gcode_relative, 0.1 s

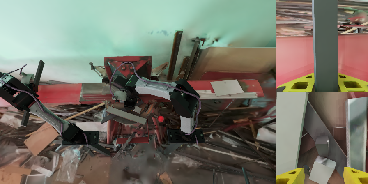R 180 16 86, 0 16 -99, 99 -11 -1, 41. L 327 673 31, 41 2 -91, -1 -100 -2, 16. Camera -183 -44 919, 47 1 -88, -2 -100 -2

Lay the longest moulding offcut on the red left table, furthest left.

T1 G91 G1 X0.0 Y0.0 Z0.0 A0.0 B0.0 C0.0 S40.8
T2 G91 G1 X0.4 Y0.3 Z0.7 A0.1 B-0.1 C0.1 S31.5
